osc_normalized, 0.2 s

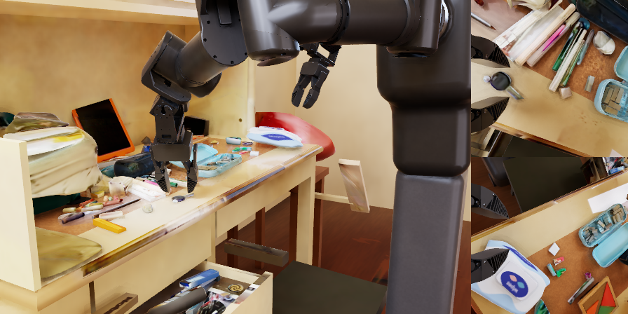R 427 -349 338, 21 40 -89, 89 -46 0, 45. L 482 274 209, 17 -37 -91, -91 -42 0, 43. Camera -146 1137 528, 47 -85 -23, -88 -48 0

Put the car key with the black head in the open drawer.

[0.000, 0.000, 0.000, 0.000, 0.000, 0.000, 0.02, 0.007, -0.014, -0.041, 0.000, 0.000, 0.000, 0.07]
